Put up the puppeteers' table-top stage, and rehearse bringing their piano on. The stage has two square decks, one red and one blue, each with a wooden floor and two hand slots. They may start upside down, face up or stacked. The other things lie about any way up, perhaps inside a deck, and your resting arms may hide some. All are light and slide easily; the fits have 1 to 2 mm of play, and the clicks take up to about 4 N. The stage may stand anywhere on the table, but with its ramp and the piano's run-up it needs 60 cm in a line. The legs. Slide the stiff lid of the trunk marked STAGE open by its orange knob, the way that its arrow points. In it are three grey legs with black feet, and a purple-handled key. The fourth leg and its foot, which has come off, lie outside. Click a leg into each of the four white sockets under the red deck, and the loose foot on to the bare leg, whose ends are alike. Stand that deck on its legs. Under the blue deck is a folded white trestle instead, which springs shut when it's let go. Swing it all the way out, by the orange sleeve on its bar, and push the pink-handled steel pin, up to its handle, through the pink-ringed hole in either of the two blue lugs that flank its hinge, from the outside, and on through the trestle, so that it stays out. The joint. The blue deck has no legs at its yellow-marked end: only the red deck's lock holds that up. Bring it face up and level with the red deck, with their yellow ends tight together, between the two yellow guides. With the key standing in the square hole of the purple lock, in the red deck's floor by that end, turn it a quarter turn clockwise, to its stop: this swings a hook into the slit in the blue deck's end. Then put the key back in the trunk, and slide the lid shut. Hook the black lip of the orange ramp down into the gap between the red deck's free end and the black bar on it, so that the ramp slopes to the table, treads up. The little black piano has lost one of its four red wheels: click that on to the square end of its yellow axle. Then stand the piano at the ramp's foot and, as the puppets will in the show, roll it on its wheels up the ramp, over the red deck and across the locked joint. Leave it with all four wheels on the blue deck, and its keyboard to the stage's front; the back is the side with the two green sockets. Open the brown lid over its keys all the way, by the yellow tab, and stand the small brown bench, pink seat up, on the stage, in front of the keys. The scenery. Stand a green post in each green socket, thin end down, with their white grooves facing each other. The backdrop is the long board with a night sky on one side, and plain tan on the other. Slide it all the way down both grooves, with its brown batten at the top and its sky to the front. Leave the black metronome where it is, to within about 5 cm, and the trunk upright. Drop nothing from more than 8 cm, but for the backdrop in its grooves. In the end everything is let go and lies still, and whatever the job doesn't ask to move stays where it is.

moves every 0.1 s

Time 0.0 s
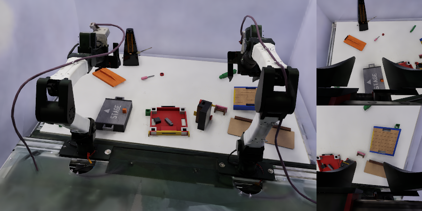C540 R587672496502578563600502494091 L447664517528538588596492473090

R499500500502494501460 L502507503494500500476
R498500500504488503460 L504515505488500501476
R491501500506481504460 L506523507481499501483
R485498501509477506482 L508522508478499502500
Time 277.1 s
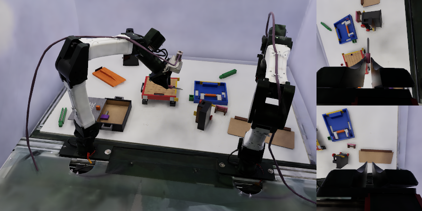C540 R601666475515582555595503470014 L511677487567574498466528410013

L515516477502515497490
L514511481502513496490
L513513483501512496490
L513514485501512497490
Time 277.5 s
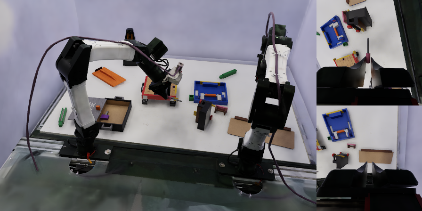C540 R601666475515582555595503470014 L510685480563577490457523413013

L512522481499513498490
L513516485500511498490
L512521487498510499490
L510526488497509501490
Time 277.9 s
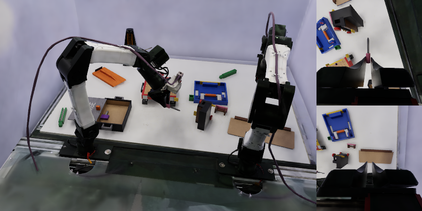C540 R601666475515582555595503470014 L509692474558580483449518416013

L507537485494509503490
L508531488495508502490
L507531491495507502490
L508527493495506502490
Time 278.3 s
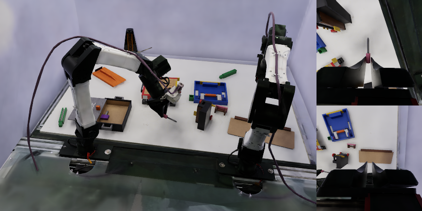C540 R601666475515582555595503470014 L506702470550583476445509417013

L508529493494506502490
L507529492494506503490
L508521494496505500490
L511517497497504497490
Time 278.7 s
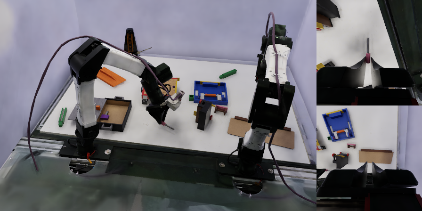C540 R601666475515582555595503470014 L504709467543585470443500418013

L512515499498504496490
L514515501499504495490
L514515501499504495490
L514514501499504495490
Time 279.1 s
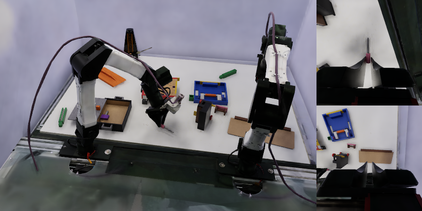C540 R601666475515582555595503470014 L504713467542585470443499418013

L514513501499503495490
L514513501499503495490
L514512501499503495490
L514509501499503495490
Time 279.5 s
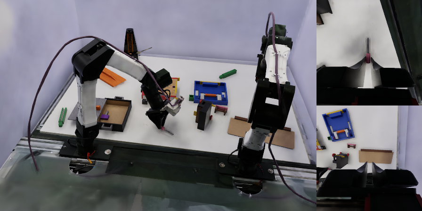C540 R601666475515582555595503470014 L504715467542585469443499418013

L514506501499503495490
L513505500499503495490
L513504500499503495490
L513504500499503495490
